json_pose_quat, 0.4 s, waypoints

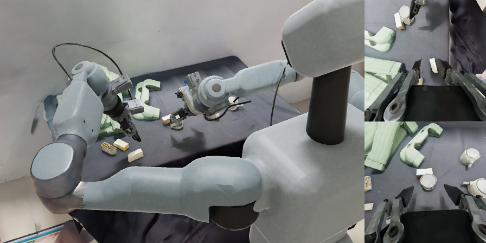R 590 14 51, 63 5 -77, 8 -100 0, 80. L 537 204 88, 6 -43 -90, -99 10 -11, 38. Camera -367 515 900, 69 -37 -62, -47 -88 0
{"right": {"position": [0.590, 0.014, 0.051], "rotation": [0.014, -0.940, -0.038, -0.338], "gripper": 0.080}, "left": {"position": [0.537, 0.204, 0.088], "rotation": [0.123, 0.644, -0.732, 0.184], "gripper": 0.038}}

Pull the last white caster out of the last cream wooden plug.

{"right": {"position": [0.611, 0.016, 0.017], "rotation": [0.012, -0.941, -0.034, -0.336]}, "left": {"rotation": [0.122, 0.644, -0.732, 0.185], "gripper": 0.039}}
